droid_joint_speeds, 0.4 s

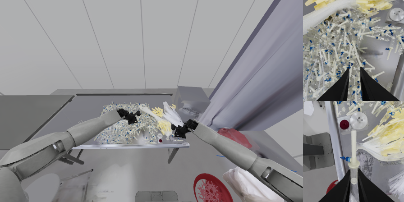R joints -26 -45 51 90 -2 -32 56, 520 -163 118, 3 44 -90, 98 -19 -6, 12. L joints 53 50 -79 -80 29 24 39, 642 206 168, 23 -47 -85, -95 -32 -8, 19. Torso joints -37. Base. Camera 156 61 877, 74 0 -67, 0 -100 0

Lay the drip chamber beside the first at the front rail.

[-0.38, 0.00, 0.34, -0.21, 0.44, -0.06, 0.49, 1.00, 0.32, -0.26, -0.29, 0.43, -0.37, 0.17, 0.48, 0.78, 0.000, 0.000, 0.000, 0.000]
